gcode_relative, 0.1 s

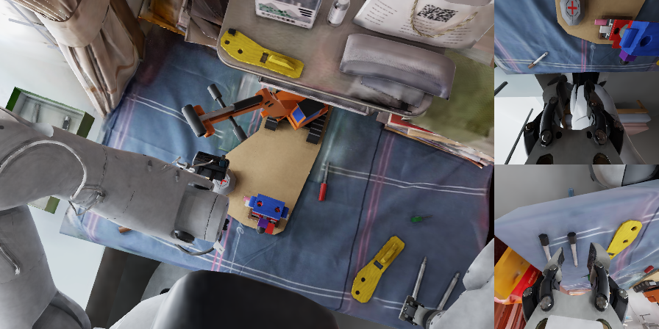R 161 -423 53, 4 6 -100, 14 99 6, 45. L 235 101 221, 0 0 -100, 0 -100 0, 28. Camera 218 8 1192, 16 4 -99, 27 -96 0

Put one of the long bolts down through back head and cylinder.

T1 G91 G1 X-1.8 Y-2.2 Z-2.1 A-0.7 B-0.1 C0.7 S43.7
T2 G91 G1 X0.4 Y0.6 Z0.2 A0.2 B-0.1 C-0.1 S28.4
